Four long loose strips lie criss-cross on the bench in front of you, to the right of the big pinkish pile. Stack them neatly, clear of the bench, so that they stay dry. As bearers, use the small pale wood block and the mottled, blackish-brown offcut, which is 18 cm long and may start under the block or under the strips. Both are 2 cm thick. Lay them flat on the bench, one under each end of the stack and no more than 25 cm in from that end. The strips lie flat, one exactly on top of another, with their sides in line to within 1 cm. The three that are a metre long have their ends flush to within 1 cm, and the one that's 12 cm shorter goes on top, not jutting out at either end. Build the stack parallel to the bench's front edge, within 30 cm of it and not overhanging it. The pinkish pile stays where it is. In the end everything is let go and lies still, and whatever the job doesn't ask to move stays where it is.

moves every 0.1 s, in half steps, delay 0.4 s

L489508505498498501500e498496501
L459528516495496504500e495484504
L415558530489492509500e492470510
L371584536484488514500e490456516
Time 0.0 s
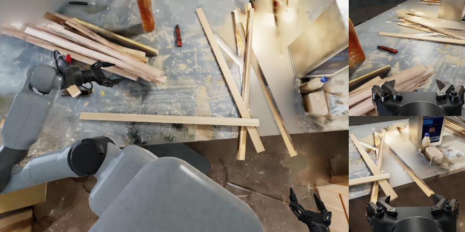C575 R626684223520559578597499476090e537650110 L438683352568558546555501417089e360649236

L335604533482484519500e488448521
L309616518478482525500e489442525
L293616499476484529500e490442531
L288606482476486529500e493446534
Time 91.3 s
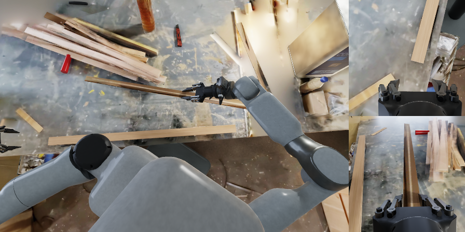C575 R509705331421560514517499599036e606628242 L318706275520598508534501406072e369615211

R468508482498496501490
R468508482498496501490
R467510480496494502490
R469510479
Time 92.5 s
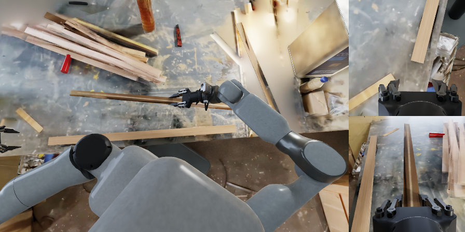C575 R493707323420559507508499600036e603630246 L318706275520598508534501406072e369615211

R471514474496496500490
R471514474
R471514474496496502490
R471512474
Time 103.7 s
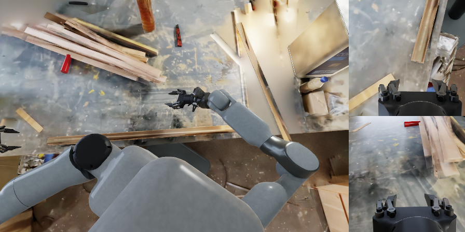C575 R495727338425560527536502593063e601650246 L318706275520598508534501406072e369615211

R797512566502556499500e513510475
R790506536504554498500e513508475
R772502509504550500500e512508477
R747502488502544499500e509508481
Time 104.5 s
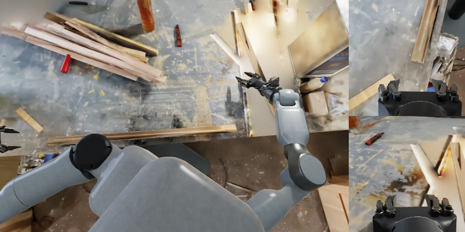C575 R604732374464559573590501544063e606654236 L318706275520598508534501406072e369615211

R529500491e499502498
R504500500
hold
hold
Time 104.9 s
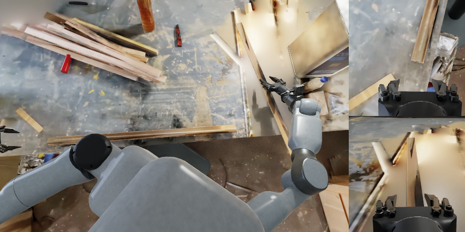C575 R634731368479558579597499526063e607655234 L318706275520598508534501406072e369615211

hold
R501508502
R500516500
R497520499
R496518500
R496516502
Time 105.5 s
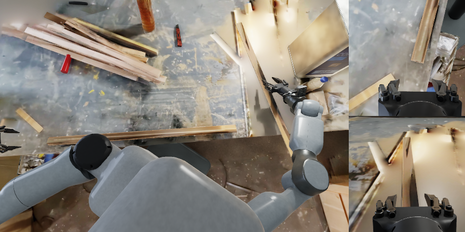C575 R637732368481558579597499524063e607655233 L318706275520598508534501406072e369615211

R495516502
R494514501
R494512501
R496512502
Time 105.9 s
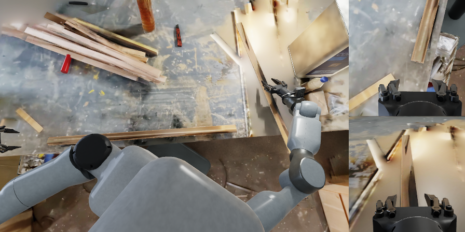C575 R637735367481558579597499524063e606656234 L318706275520598508534501406072e369615211

R496510502
R496510500
R496510500
R496510502
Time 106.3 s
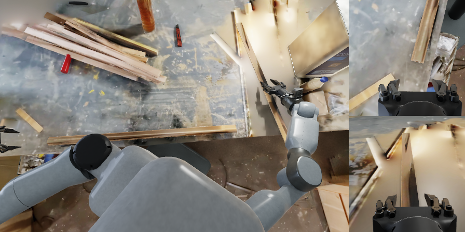C575 R637737367481558579597499524063e605658236 L318706275520598508534501406072e369615211

R495510502
R495510502
R496510500
R496510502
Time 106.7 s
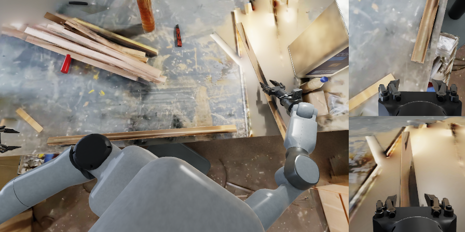C575 R637739367481558579597499524063e604659237 L318706275520598508534501406072e369615211

R496510502
R495506502
R495502502
R496500502
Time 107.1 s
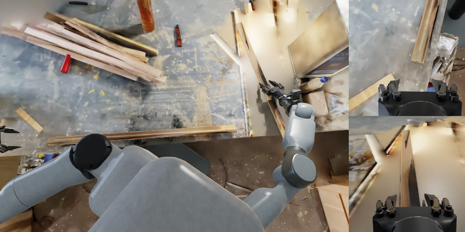C575 R637741367481558579597499524063e603660238 L318706275520598508534501406072e369615211

hold
R496500502
R496500502
hold
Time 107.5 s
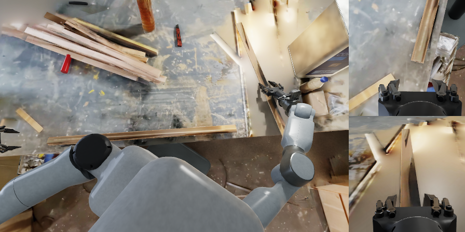C575 R637743367481558579597499524063e602661239 L318706275520598508534501406072e369615211

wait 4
R498498501501500502460
R500498500501500502460
R500500500500500500460
R498500501500498500461
R498500501500498500461
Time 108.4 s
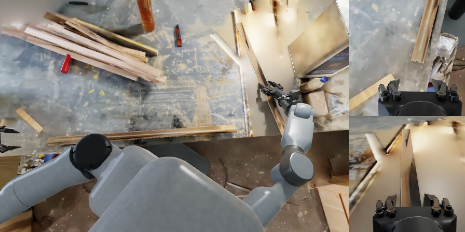C575 R637743368481558579597499524058e602661239 L318706275520598508534501406072e369615211

R498502501499500498461
R498486501
R497468499
R500450500
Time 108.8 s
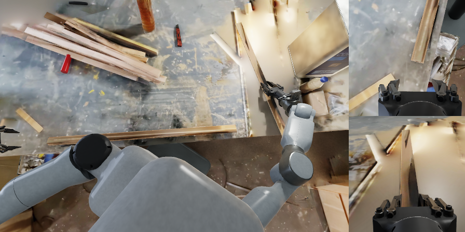C575 R637742367480557580597500524040e602661239 L318706275520598508534501406072e369615211

R509434505
R512432508
R510440507
R507460506
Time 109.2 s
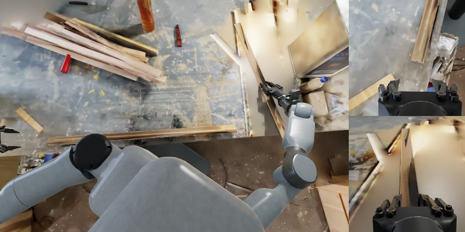C575 R635741367480559578597500524040e604659237 L318706275520598508534501406072e369615211

R508474507
R508482507
R506482508
R501482508
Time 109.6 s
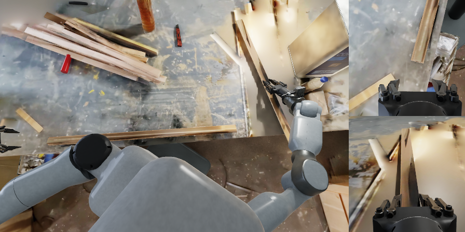C575 R636733367480559578597500525040e607655233 L318706275520598508534501406072e369615211

R501482508
R503482507
R506482508
R506482508
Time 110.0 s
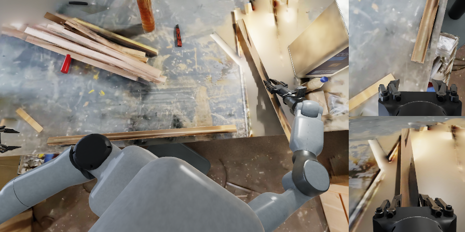C575 R636733366480559578597500524040e608655232 L318706275520598508534501406072e369615211

R500472496504498500490
R491462484504494500490
R482448471504490500490
R476438461504488498490
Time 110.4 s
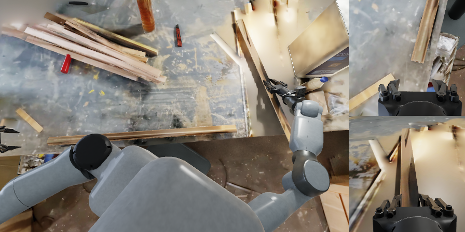C575 R636733367480559578597500524040e608654232 L318706275520598508534501406072e369615211

R476446471504488498490
R483456486504492498490
R484464494504494498490
R481466493504494500490
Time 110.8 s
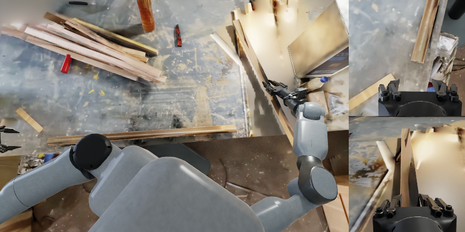C575 R632729362476558577595501530040e611652226 L318706275520598508534501406072e369615211

R483466492503494501490
R483466492502494499490
R482464495504494498490
R488468499504496498490
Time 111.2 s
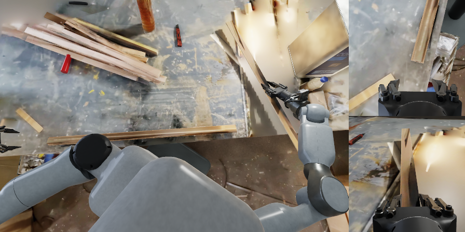C575 R627724357471558576593500536040e614648220 L318706275520598508534501406072e369615211

R488472499504496498490
R484472498504494500490
R478470499504492500490
R476468500504492498490
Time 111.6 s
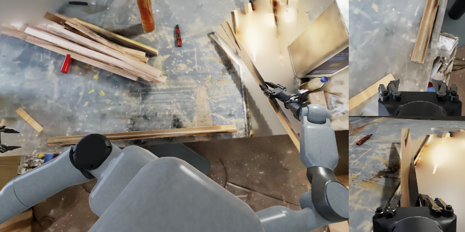C575 R622721355468559574592501540040e615647217 L318706275520598508534501406072e369615211

R475468498504492498490
R475468498504492500490
R477470497503494501490
R482470499502494499490
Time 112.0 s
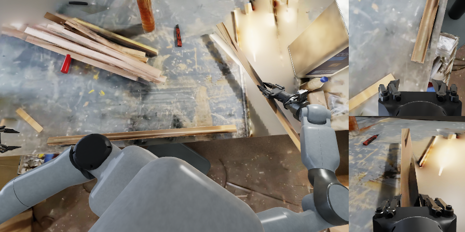C575 R618719353465559573590501543040e616645215 L318706275520598508534501406072e369615211

R480470500504494498490
R477472502504494500490
R474474501504494500490
R474472501504494498490
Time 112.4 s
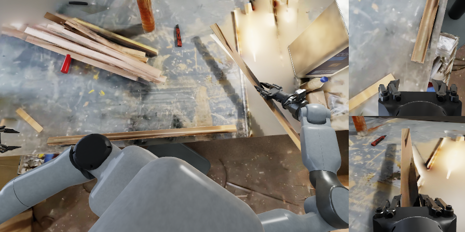C575 R613717352461559571588501548040e616644214 L318706275520598508534501406072e369615211

R473472499504492498490
R476472500504492500490
R476472500504494500490
R478474501504494498490
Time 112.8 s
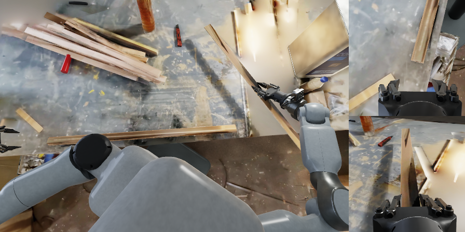C575 R608715350458559569586501552040e617643213 L318706275520598508534501406072e369615211

R477474502502494499490
R475476503503494501490
R470474502504492500490
R470474502504492500490
